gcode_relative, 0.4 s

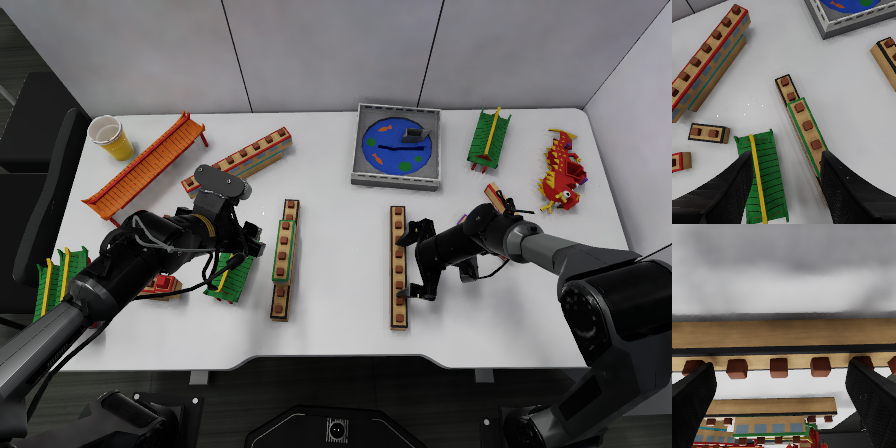R 282 -119 51, 2 50 -87, -100 4 1, 96. L 298 167 203, 48 -22 -85, -42 -91 -1, 51. Camera 2 -5 852, 42 2 -91, 1 -100 -2

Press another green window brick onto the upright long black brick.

T1 G91 G1 X9.4 Y-88.1 Z31.4 A-12.9 B-7.1 C12.6 S97.6
T2 G91 G1 X0.0 Y0.0 Z0.0 A0.0 B0.0 C0.0 S51.7
